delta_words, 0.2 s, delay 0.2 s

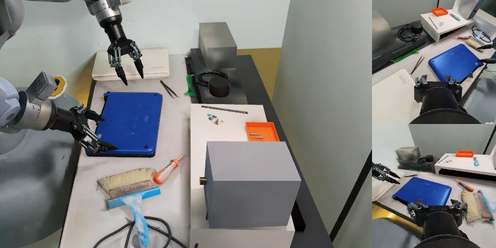R -192 601 682, 62 67 41, 44 14 -89, 103. L -161 601 935, 34 84 -42, -60 -15 -79, 68. Camera 656, 0 64 77, 100 0 0

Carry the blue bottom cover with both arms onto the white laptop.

R down 15 away 2 tipaway 0 open 1 L left 1 down 15 tipnear 1 ccw 1 tipleft 1 close 68
